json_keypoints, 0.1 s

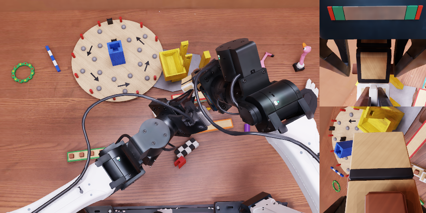R 312 -92 299, 51 32 -80, -58 -56 -59, 49. L 281 -61 294, 78 -60 -19, -57 -55 -61, 5. Camera 48 24 895, 32 -2 -95, -3 -100 1
{"right": {"points": [250.5, -130.6, 394.7, 331.7, -73.2, 319.2, 291.4, -111.7, 278.2]}, "left": {"points": [187.9, 10.4, 317.1, 274.3, -68.2, 286.7, 288.7, -54.3, 302.1]}}

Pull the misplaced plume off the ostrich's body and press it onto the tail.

{"right": {"points": [250.4, -130.4, 392.6, 331.1, -72.9, 316.2, 289.6, -112.2, 275.2]}, "left": {"points": [187.9, 10.4, 317.1, 275.7, -66.9, 288.3, 287.1, -55.9, 300.5]}}
